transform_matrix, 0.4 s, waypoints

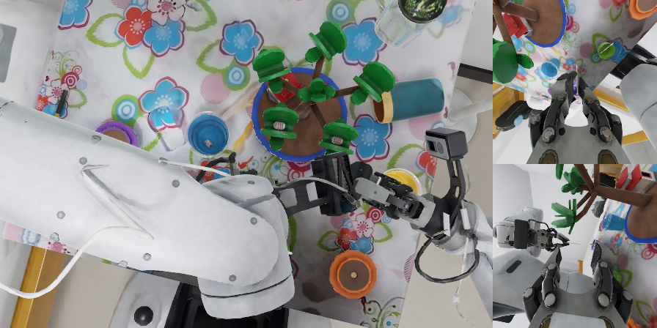R 338 -87 182, 17 98 12, 21 8 -97, 58. L 275 39 218, 15 -7 -99, -89 -44 -10, 3. Camera 281 65 849, 6 0 -100, 24 -97 2
right matrix: 0.964 0.207 0.165 0.338 -0.185 0.081 0.979 -0.087 0.189 -0.975 0.117 0.182; gripper: 0.058
left matrix: 0.428 -0.892 0.147 0.275 -0.895 -0.441 -0.070 0.039 0.127 -0.102 -0.987 0.218; gripper: 0.003

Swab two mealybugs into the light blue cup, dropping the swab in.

right matrix: 0.932 0.306 0.193 0.333 -0.200 -0.010 0.980 -0.074 0.302 -0.952 0.052 0.182; gripper: 0.092
left matrix: 0.400 -0.890 0.221 0.315 -0.898 -0.429 -0.103 0.068 0.186 -0.157 -0.970 0.248; gripper: 0.000
